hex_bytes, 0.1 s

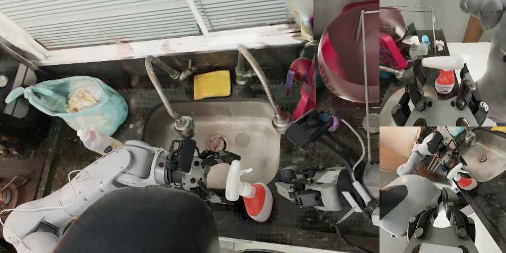R -42 586 106, -86 49 15, 48 67 56, 0. L -146 719 149, 97 7 -21, -21 -3 -98, 87. Camera 978, -31 88 36, 94 33 0

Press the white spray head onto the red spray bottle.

8108168977E578C8C1FFF80B7FF81481B7277E6813
